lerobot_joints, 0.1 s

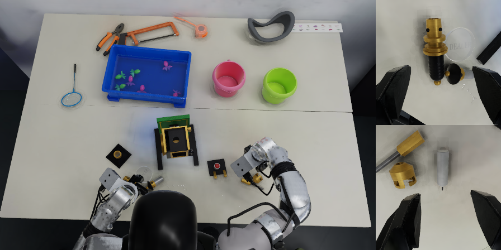R joints -66 -67 76 24 -11 -21 58, 279 -250 55, 1 0 -100, 81 59 1, 56. L joints -1 30 -14 -43 -108 9 92, 188 134 70, 35 -2 -94, 74 -60 29, 65. Camera 24 -32 1079, 35 0 -94, 2 -100 1
{"right_j1.pos": -66.0, "right_j2.pos": -67.3, "right_j3.pos": 75.5, "right_j4.pos": 23.8, "right_j5.pos": -10.6, "right_j6.pos": -21.2, "right_j7.pos": 58.0, "right_grip.pos": 67, "left_j1.pos": -1.2, "left_j2.pos": 29.7, "left_j3.pos": -13.9, "left_j4.pos": -43.2, "left_j5.pos": -108.1, "left_j6.pos": 8.7, "left_j7.pos": 92.2, "left_grip.pos": 79}

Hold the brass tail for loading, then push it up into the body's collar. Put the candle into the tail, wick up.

{"right_j1.pos": -66.0, "right_j2.pos": -67.3, "right_j3.pos": 75.5, "right_j4.pos": 23.8, "right_j5.pos": -10.6, "right_j6.pos": -21.2, "right_j7.pos": 58.0, "right_grip.pos": 67, "left_j1.pos": -3.6, "left_j2.pos": 35.1, "left_j3.pos": -22.7, "left_j4.pos": -43.2, "left_j5.pos": -109.1, "left_j6.pos": -4.6, "left_j7.pos": 92.2, "left_grip.pos": 78}
